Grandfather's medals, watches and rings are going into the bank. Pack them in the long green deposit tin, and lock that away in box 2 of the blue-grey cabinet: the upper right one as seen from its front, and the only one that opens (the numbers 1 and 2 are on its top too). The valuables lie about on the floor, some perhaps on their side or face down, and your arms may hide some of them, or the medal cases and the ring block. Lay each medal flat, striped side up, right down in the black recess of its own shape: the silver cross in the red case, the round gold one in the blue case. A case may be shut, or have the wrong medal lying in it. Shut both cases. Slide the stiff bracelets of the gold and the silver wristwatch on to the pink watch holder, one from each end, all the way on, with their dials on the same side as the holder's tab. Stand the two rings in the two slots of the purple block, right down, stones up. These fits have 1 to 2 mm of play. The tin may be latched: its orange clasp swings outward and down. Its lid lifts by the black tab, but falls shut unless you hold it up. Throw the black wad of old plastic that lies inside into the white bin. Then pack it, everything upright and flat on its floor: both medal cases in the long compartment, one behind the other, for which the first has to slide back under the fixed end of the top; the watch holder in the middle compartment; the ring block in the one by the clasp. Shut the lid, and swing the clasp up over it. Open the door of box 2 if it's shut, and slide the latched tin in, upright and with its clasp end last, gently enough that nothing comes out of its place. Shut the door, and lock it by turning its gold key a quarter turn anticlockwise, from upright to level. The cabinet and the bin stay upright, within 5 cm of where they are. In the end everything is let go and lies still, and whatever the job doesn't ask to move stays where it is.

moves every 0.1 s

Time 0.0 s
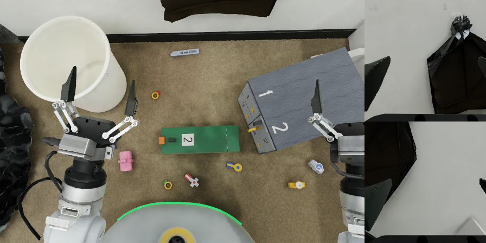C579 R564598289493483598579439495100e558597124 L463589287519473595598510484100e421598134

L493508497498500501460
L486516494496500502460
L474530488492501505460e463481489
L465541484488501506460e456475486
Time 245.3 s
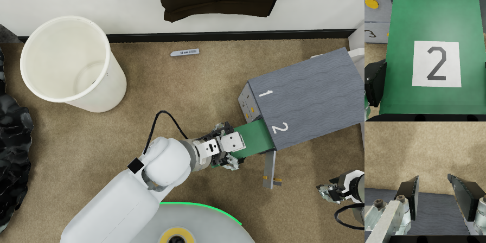C579 R578673239499600501407499462040e632540187 L533679264554580525536505407088e422607188

L536503514
L530502512
L524502510e514498521
L517503508e508496520
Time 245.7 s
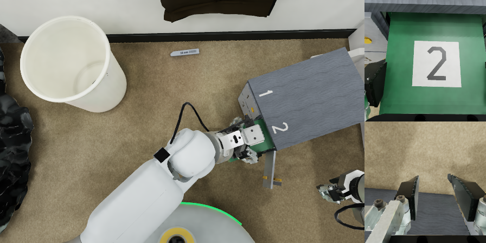C579 R578673239499600501407499462040e632540187 L544680268555580525536505407088e431607195

L515503507
L510502503
L504500501
hold
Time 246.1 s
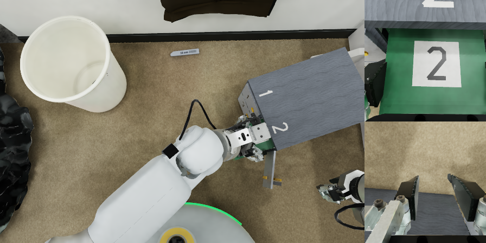C579 R578673239499600501407499462040e632540187 L548680269554580525535505407088e433607197

hold
L500503501
L500505501
L501506501
L500500500
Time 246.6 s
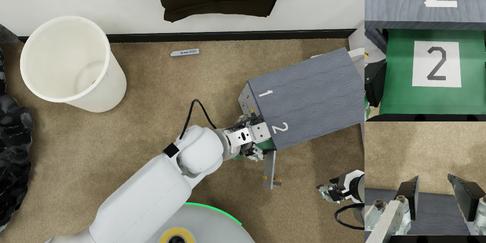C579 R578673239499600501407499462040e632540187 L548681270555580525535505407088e434607198

L500500500
hold
hold
hold
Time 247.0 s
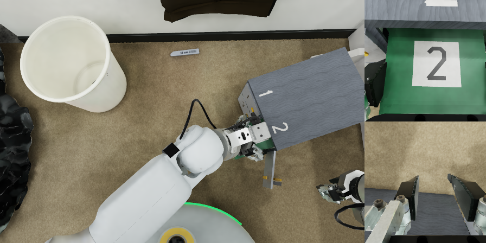C579 R578673239499600501407499462040e632540187 L548681270554580525536505407088e434607198

L501500500500500500514
L500500500500500500512
L500501499500500500510
L497504498
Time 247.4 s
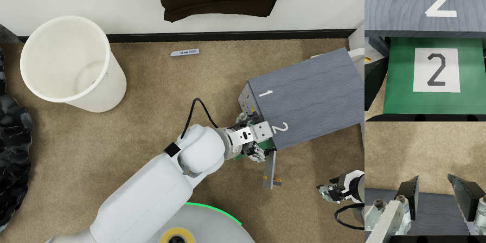C579 R578673239499600501407499462040e632540187 L549680270555579526535506407099e434607198

L497504498
L497504498
L498503498
L498503499
L499502500
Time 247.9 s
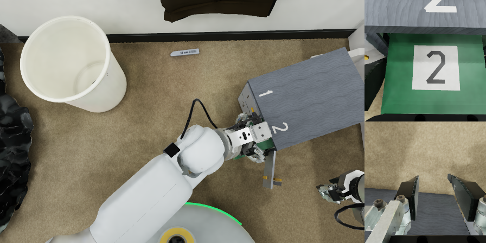C579 R578673239499600501407499462040e632540187 L549681270555580526536505407099e434607198

L492496497
L485490494
L475482490
L469475489e461494491
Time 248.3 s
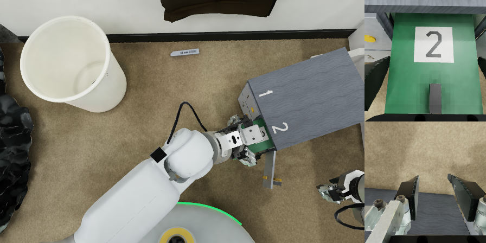C579 R578673239499600501407499462040e632540187 L542678268554580525535505407099e428607195

L470467489504505497500e453489494
L475462489508511495500
L465481486506509494500
L452502486503505494500
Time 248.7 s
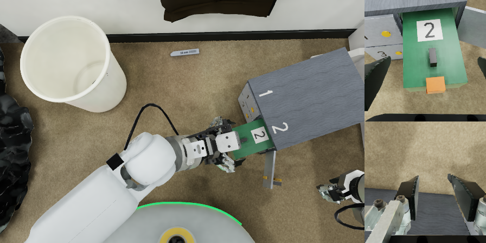C579 R578673239499600501407499462040e632540187 L529666263563574525526510404099e409601193

L459524487498497498500
L475533491495491501500
L493526491495493500500
L497520495497494500500
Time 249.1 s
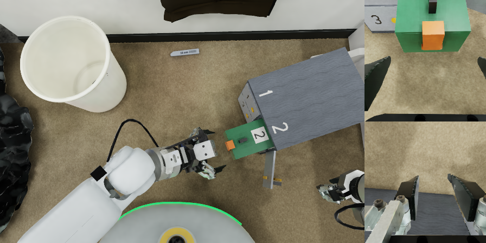C579 R578673239499600501407499462040e632540187 L516677260561575526534506406099e403600185

L500509500499497500500
L502503499
L502499501
L502498501
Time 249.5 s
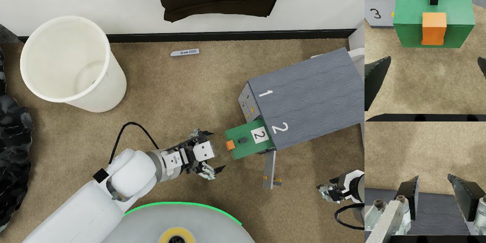C579 R578673239499600501407499462040e632540187 L516679259560575527536505407099e404601184

L502498501
L502498502
L502498502
L501499501
hold
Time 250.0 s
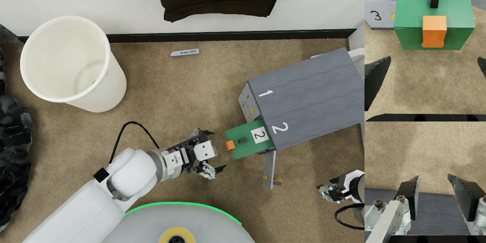C579 R578673239499600501407499462040e632540187 L517679260560575527535505407099e404601184

hold
L500500500500500500460
L500500500500500500460
L500500500500500500460
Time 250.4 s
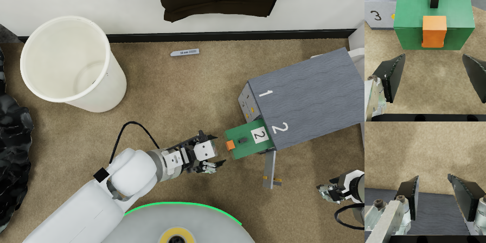C579 R578673239499600501407499462040e632540187 L517679260560575527535505407063e404601184

L500500500500500500460
L500500500500500500460
L500500500500500500460
L500500500500500500471
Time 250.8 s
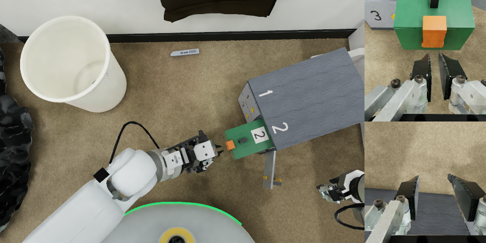C579 R578673239499600501407499462040e632540187 L517679260560575527535505407007e404601184

L500500500500500500486
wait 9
L501500501
L501501501500501500500
L506501503
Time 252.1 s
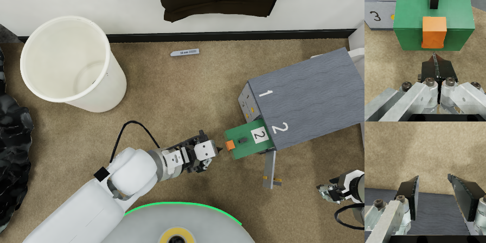C579 R578673239499600501407499462040e632540187 L517679260561575526535505406000e405601184

L510501504
L514500504
L513501505
L519500508
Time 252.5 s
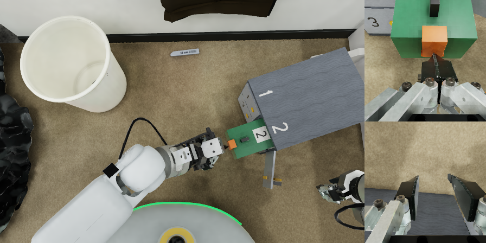C579 R578673239499600501407499462040e632540187 L521679261561575526535504406000e408602186

L526499509
L531498510
L531499511
L530499511
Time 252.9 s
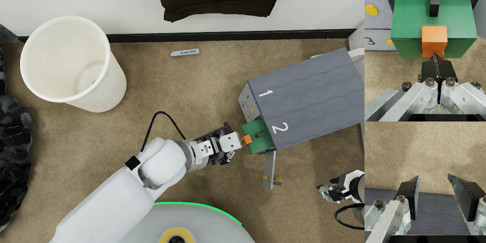C579 R578673239499600501407499462040e632540187 L534679265561575526535504406000e418605192

L530499511
L529499511
L529499511e519499521
L523499509e513497520
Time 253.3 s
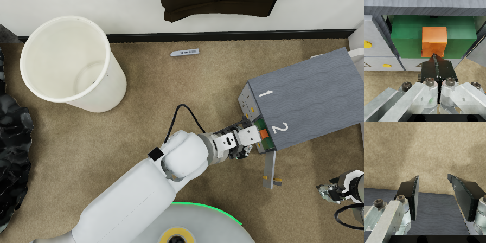C579 R578673239499600501407499462040e632540187 L545679268561575526535504406000e426606197

L517499506
L512500504
L511500503
L501497500e494496508
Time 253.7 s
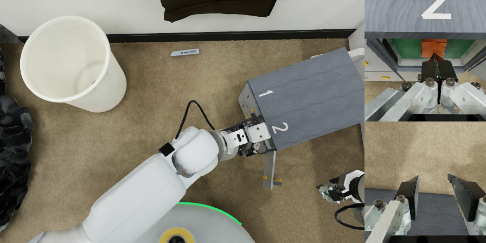C579 R578673239499600501407499462040e632540187 L550679269561575526535504406000e429605200

L491494497e484495506
L480491495
L475489492
L480491491
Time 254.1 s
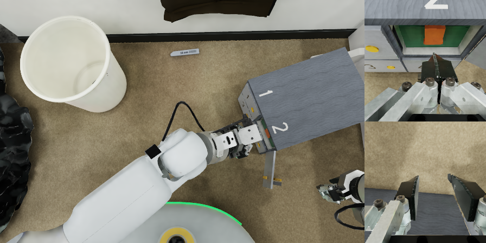C579 R578673239499600501407499462040e632540187 L543675268561575526534505406000e421604200

L485494493
L493496496
L497499498e494497502
L499501498e497498503
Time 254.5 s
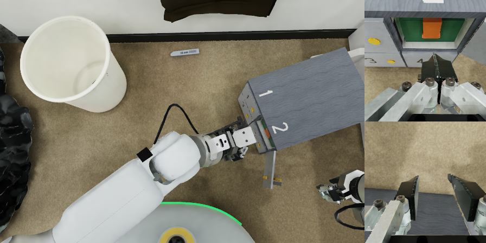C579 R578673239499600501407499462040e632540187 L540674267561575526535504406000e417603199

L498501500
hold
hold
L502496496502505500500
L505492492505510500500
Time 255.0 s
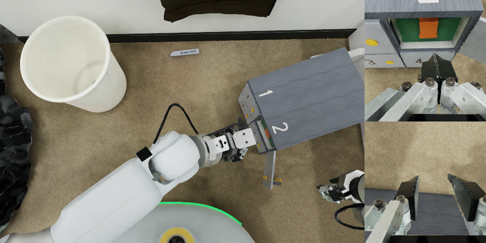C579 R578673239499600501407499462040e632540187 L541673265562574525530506405000e416602201

L511485485510518502500
L515481478513524502500
L520477474515528503500
L520480473516529504500
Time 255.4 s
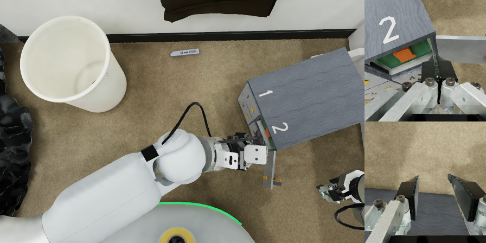C579 R578673239499600501407499462040e632540187 L545666255567572516495526403000e414597211

L525484472516530505500
L526492472516530506500
L525497476514527506500
L519504481513523506500
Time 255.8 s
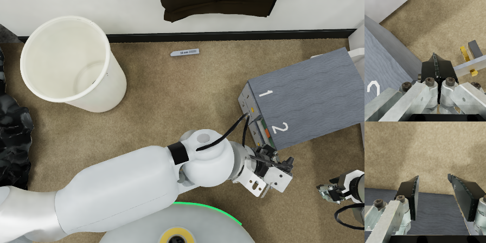C579 R578673239499600501407499462040e632540187 L553664244566575505457544421000e419592223

L510515490508515504500
L504523495504507503500
L492522498502502502500
L487514495
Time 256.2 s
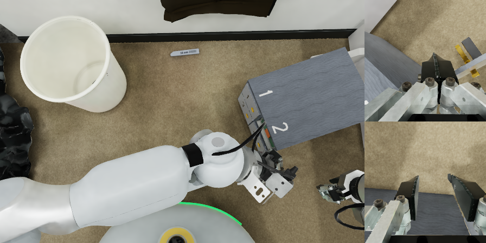C579 R578673239499600501407499462040e632540187 L553671242565576503448548429000e422590226

L474508498
L464504500
L461504512
L465503521
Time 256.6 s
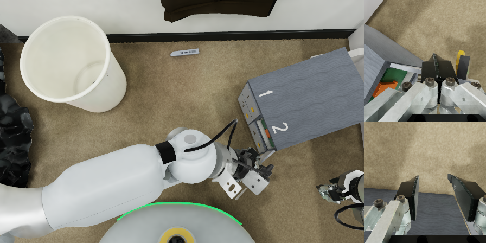C579 R578673239499600501407499462040e632540187 L541672244565576502447547430000e413588224

L476501532
L483501541
L494501542
L503500540
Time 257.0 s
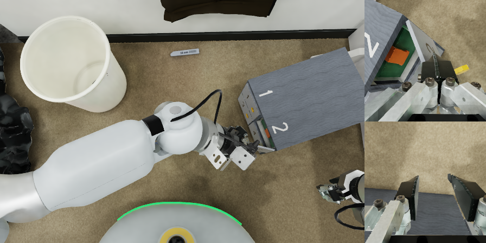C579 R578673239499600501407499462040e632540187 L536673258564576503447547429000e414585228

L510499530
L510499523
L510500516
L511500513
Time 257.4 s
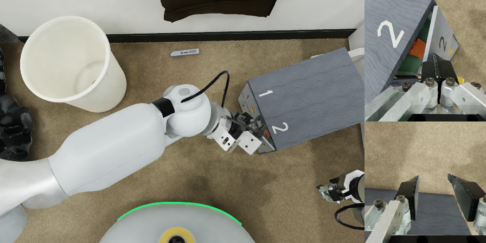C579 R578673239499600501407499462040e632540187 L540673266564577503447547429000e420585232

L507499507
L503498503
L501499502
L501499502
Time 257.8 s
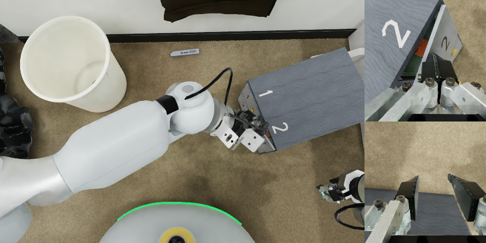C579 R578673239499600501407499462040e632540187 L541673267564577503447547429000e422585232

L501499501
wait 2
L503499502
L505499503
L506499503
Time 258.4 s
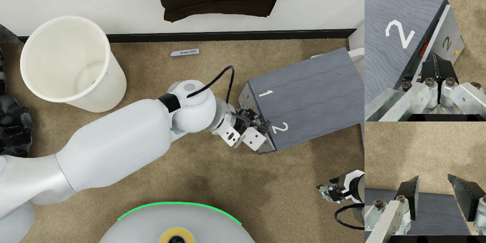C579 R578673239499600501407499462040e632540187 L543673268564577503447547429000e423585233

L506499502
L505500502
L505500502
L503500502
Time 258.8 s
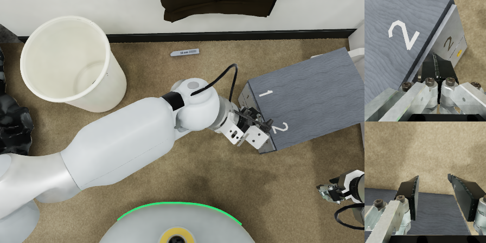C579 R578673239499600501407499462040e632540187 L544673269564577503447547429000e425585233

L503498501
L500500500
hold
hold
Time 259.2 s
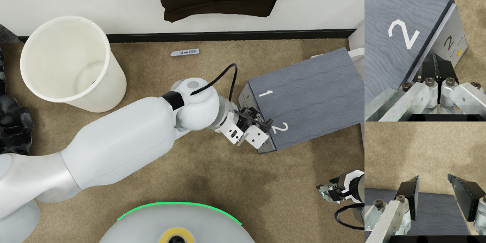C579 R578673239499600501407499462040e632540187 L544673269564577503447547429000e424585233

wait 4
L493495497
L486491494
L481491494497491499500
L481493494495482496500
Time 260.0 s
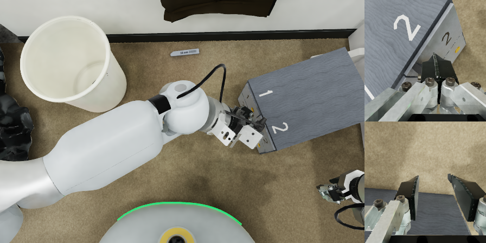C579 R578673239499600501407499462040e632540187 L539669269565575508456547424000e418585230

L486497493494477495500
L490500493492474496500
L496500492493477497500
L497501492495482499500
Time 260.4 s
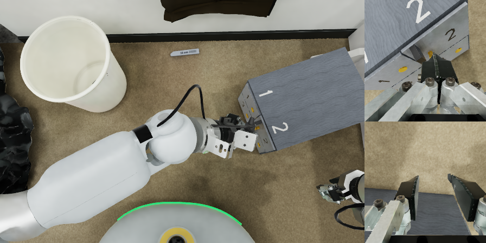C579 R578673239499600501407499462040e632540187 L537668269563574525487542410000e410591219

L499502494496487500500
L500502495497491500500
L500502497498496500500
L501501496
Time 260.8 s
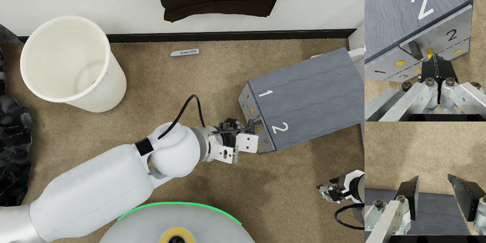C579 R578673239499600501407499462040e632540187 L537668269560574530497539408000e410593214

L500502498
L500502497
L500502497
L499502497
L499502498
L499502498
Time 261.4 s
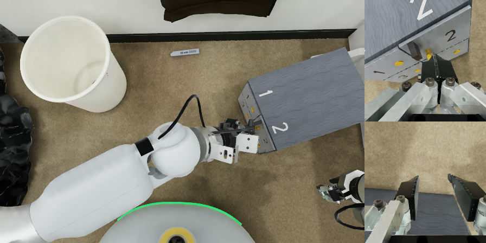C579 R578673239499600501407499462040e632540187 L537668268560574529497539408000e410593214

hold
hold
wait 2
L502507501
L504514501
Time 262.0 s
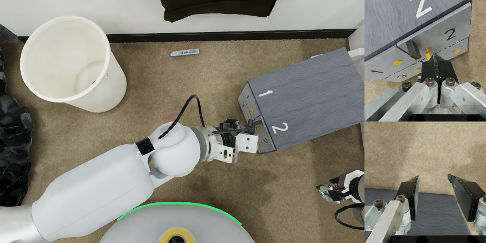C579 R578673239499600501407499462040e632540187 L537670268560575529497538408000e411594214

L507521501
L508525501
L506520502
L503515502
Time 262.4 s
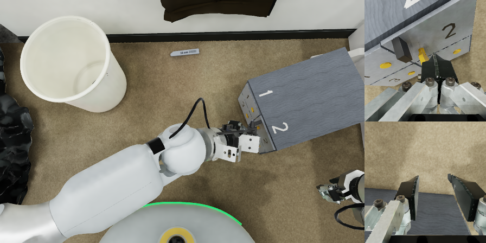C579 R578673239499600501407499462040e632540187 L540678269560575529497538408000e415596214

L501507504
L499503506
L498498508
L498495510
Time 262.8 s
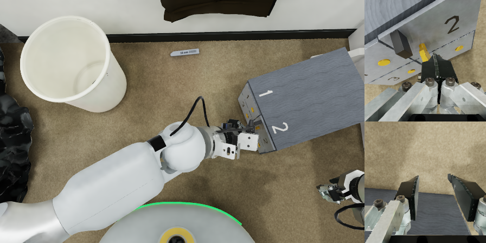C579 R578673239499600501407499462040e632540187 L540679270560575529497538407000e416596215

L498495511
L497497513
L496499515
L495501515
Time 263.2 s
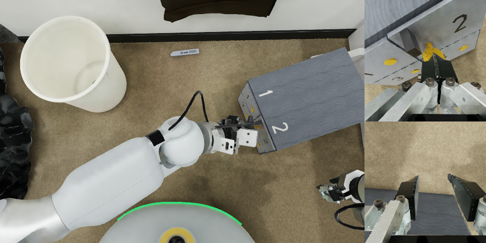C579 R578673239499600501407499462040e632540187 L539679272560575528497537407000e417595216

L496501511
L496500509
L496500508
L496500507
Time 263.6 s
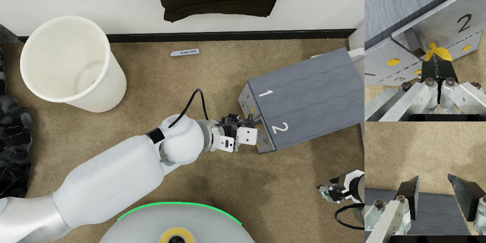C579 R578673239499600501407499462040e632540187 L540679273561574528497537407000e417595216

L496500506
L496500506
L497501505
L498501503
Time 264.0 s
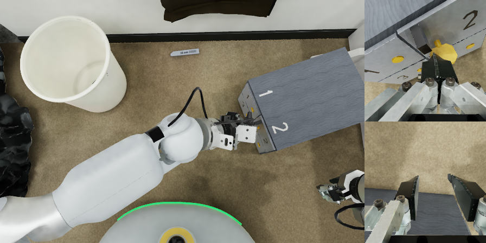C579 R578673239499600501407499462040e632540187 L539679275560574529497538408000e417595217

hold
hold
hold
L500502499
L500503500500501500500
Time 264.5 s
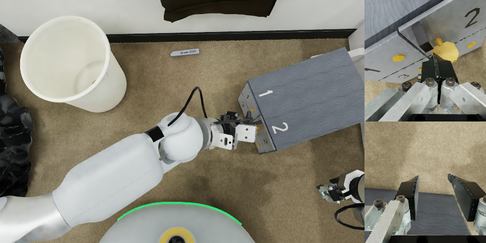C579 R578673239499600501407499462040e632540187 L539679275560575529497538408000e417595217

L500504500
L500504499
L503502498
L504503498
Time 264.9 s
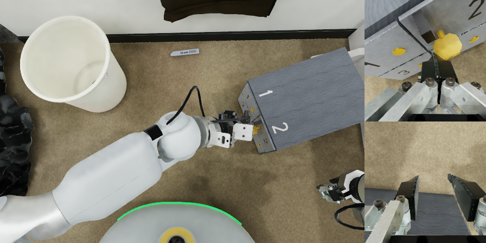C579 R578673239499600501407499462040e632540187 L537681276559575529497539408000e417595217

L504502497
L505500496
L505499496
L505499496
L505499496
L505499496
L504499497
